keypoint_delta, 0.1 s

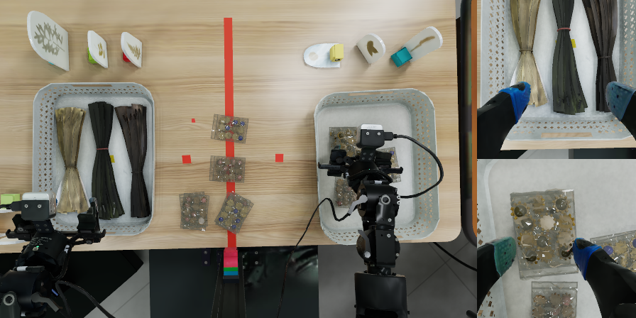R 263 804 20, 6 88 48, 100 -4 -5, 51. L -306 702 -84, 0 82 57, 100 -1 0, 70. Camera 855, 1 100 0, 100 -1 0

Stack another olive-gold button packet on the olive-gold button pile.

R499507503538498498458501503 L500500500504500500495500500
